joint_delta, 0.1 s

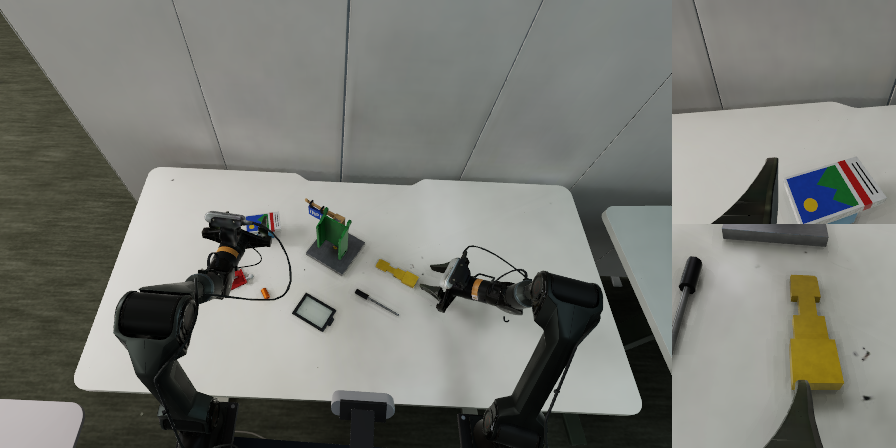R joints -13 125 -47 -82 -53 13, 380 -217 46, 44 70 -55, 87 -50 6, 58. L joints -2 102 -36 5 -43 -3, 449 278 191, 94 -8 -32, -9 -100 -2, 92. Camera -80 48 1042, 53 0 -85, 4 -100 3

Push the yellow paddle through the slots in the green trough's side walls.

R492510506485474504500 L500500500500500500501
